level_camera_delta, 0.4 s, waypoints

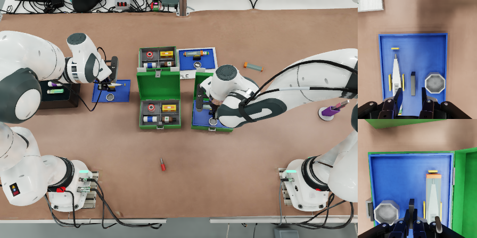R 161 966 389, 2 100 -1, 8 1 100, 9. L -378 970 543, 0 100 0, 0 0 -100, 33. Camera 1034, -1 94 35, 100 1 0

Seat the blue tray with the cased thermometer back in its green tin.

R499508501498500499492 L500499500500499500501
